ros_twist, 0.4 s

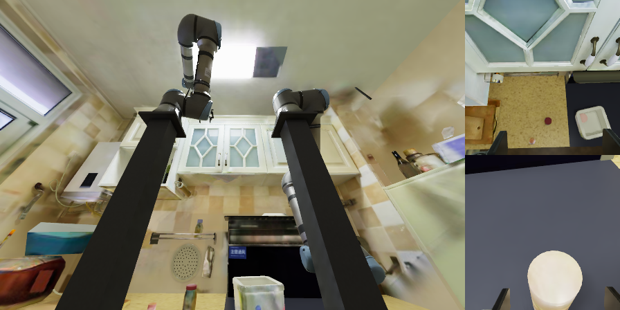R 373 -502 141, 69 -15 -71, -21 -98 0, 87. L 375 225 1194, 48 -1 -88, -1 -100 1, 88. Camera -459 -25 305, 83 1 55, 0 -100 0

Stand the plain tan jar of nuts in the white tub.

right_twist: {linear: {x: 0.036, y: -0.007, z: -0.038}, angular: {x: 0.00, y: 0.00, z: 0.00}}
right_gripper: {position: 0.082}
left_twist: {linear: {x: 0.000, y: 0.000, z: 0.000}, angular: {x: 0.00, y: 0.00, z: 0.00}}
left_gripper: {position: 0.088}
